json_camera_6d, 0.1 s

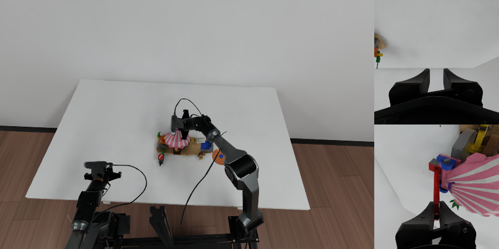R -46 4 1055, -49 4 87, -7 99 -9, 6. L -356 189 927, -8 -33 94, -100 3 -8, 20. Camera 1053, 3 -57 -82
{"right": {"position": [-0.046, 0.004, 1.055], "rotation": [0.870, 0.102, 0.483, -0.067, 0.994, -0.088], "gripper": 0.006}, "left": {"position": [-0.356, 0.189, 0.927], "rotation": [-0.002, 0.945, 0.326, -0.997, 0.025, -0.079], "gripper": 0.020}}

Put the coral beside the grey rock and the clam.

{"right": {"position": [-0.044, 0.003, 1.055], "rotation": [0.874, 0.096, 0.477, -0.063, 0.994, -0.084], "gripper": 0.001}, "left": {"position": [-0.356, 0.189, 0.926], "rotation": [-0.002, 0.945, 0.327, -0.997, 0.026, -0.079], "gripper": 0.021}}
